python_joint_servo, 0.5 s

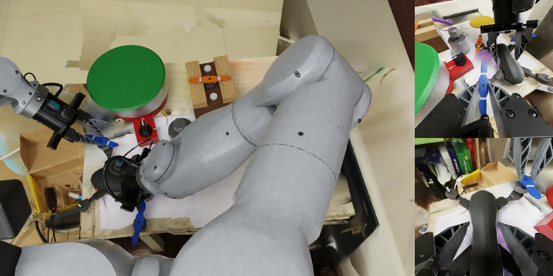R joints -12 -61 -46 -105 78 3 -17, 302 39 24, 23 59 -77, 93 -36 0, 56. L joints 9 -61 41 -57 -53 -31 -54, 406 92 57, -25 -63 -74, -90 43 -6, 18. Camera -19 -193 876, 44 3 -90, -8 -99 -7
right.servo_j([-0.202, -1.064, -0.811, -1.832, 1.359, 0.044, -0.295])
right.gripper.move(0.056)
left.servo_j([0.163, -1.067, 0.724, -1.002, -0.917, -0.533, -0.938])
left.gripper.move(0.018)

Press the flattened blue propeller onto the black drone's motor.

right.gripper.move(0.041)
left.servo_j([0.172, -1.069, 0.731, -1.011, -0.907, -0.523, -0.915])
left.gripper.move(0.004)
